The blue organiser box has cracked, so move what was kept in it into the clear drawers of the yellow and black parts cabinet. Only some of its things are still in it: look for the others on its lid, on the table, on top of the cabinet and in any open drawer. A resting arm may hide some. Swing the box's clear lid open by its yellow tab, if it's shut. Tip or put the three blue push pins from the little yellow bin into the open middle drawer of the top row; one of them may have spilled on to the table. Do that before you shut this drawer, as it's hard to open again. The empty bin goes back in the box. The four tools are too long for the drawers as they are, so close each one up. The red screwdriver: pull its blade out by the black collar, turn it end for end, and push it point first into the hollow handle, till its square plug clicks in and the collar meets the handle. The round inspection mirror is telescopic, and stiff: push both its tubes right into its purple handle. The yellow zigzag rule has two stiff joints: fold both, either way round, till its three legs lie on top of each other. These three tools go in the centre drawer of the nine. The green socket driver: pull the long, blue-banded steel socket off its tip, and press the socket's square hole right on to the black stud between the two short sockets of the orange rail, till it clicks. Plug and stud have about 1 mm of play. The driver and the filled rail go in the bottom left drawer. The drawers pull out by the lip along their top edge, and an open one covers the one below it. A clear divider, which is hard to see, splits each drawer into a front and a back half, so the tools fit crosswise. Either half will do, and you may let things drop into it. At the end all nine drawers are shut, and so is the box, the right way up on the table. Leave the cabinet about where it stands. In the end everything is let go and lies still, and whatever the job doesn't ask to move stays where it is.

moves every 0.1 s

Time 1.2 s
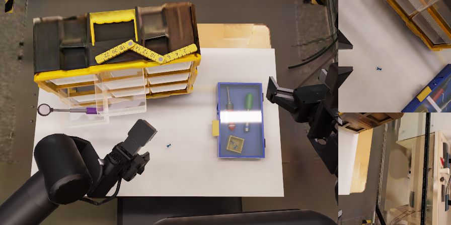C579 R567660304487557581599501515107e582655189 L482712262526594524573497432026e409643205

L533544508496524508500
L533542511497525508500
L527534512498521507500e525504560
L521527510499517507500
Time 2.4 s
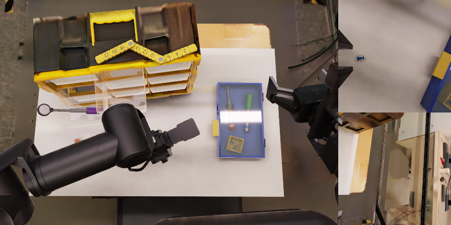C579 R567660304487557581599501515107e582655189 L497732267518598509542501409026e422647236

hold
hold
hold
hold
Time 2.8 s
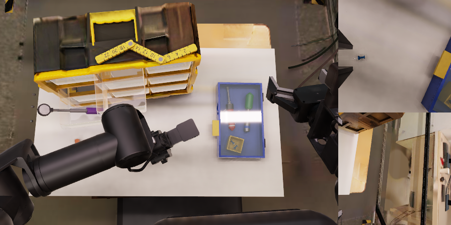C579 R567660304487557581599501515107e582655189 L497732267518598509542500409026e422647236

hold
hold
L503504501500497500500
L505508502500494499500
L510517501499490499500
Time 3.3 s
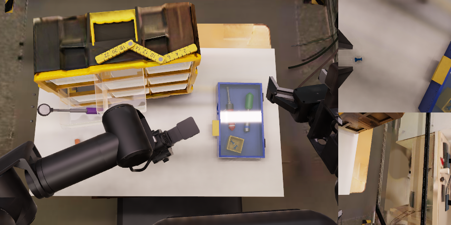C579 R567660304487557581599501515107e582655189 L498734268518598511547501412026e424649235

L511523502499487500500
L509522499499492500500
L504520497e505501502
L500514498e501498506
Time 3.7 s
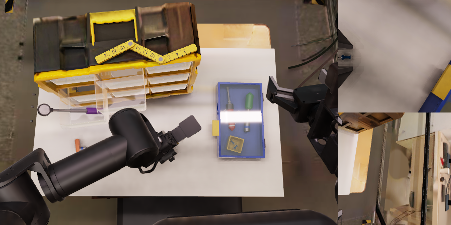C579 R567660304487557581599501515107e582655189 L501742268517598512555500416026e429652233

L499508500
L500503501
L500502500
hold
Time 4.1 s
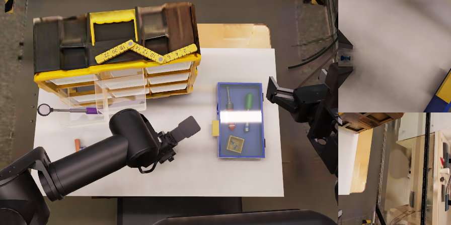C579 R567660304487557581599501515107e582655189 L500744268517598512555501416026e429651234

hold
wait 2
L501502500
L501502500
L501502500
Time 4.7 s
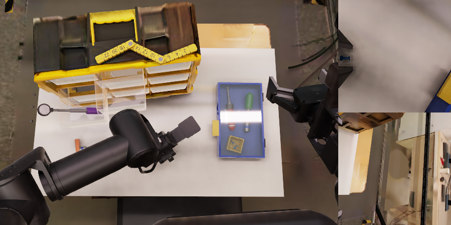C579 R567660304487557581599501515107e582655189 L500744268517598512555500416026e429651234

L501502500
L501503500
L501503500
L500500500
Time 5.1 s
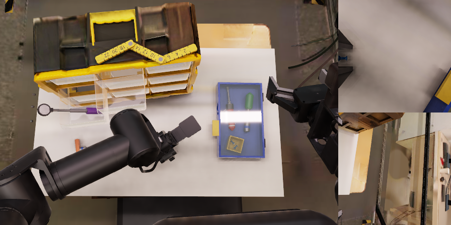C579 R567660304487557581599501515107e582655189 L501745269517598512555500416026e429651234

L500500500
hold
hold
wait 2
L499499499
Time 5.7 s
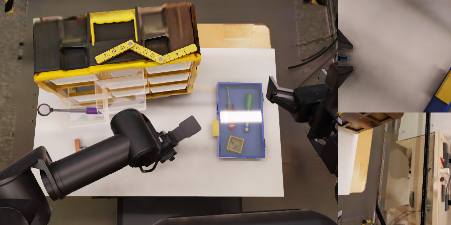C579 R567660304487557581599501515107e582655189 L501745269517598512555501416026e429652234

L498498498
L499498498
L498500499
hold
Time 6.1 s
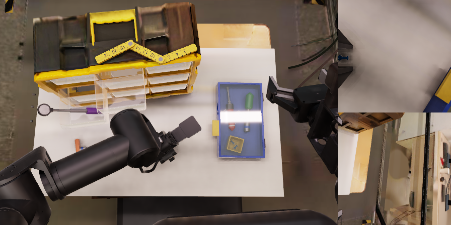C579 R567660304487557581599501515107e582655189 L500744269517598512555501416026e429651234

hold
hold
hold
hold
L500500499500500499474
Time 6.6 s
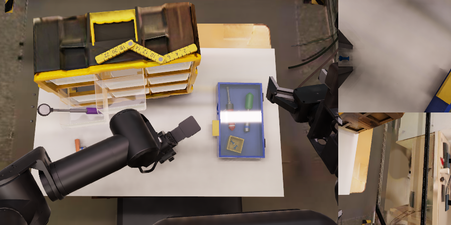C579 R567660304487557581599501515107e582655189 L500744269517598512555500416021e429651234

L500500499500500500474
L499500500500500500484
L500500500500500500493
L501500500500500500493
L500500500500500500493
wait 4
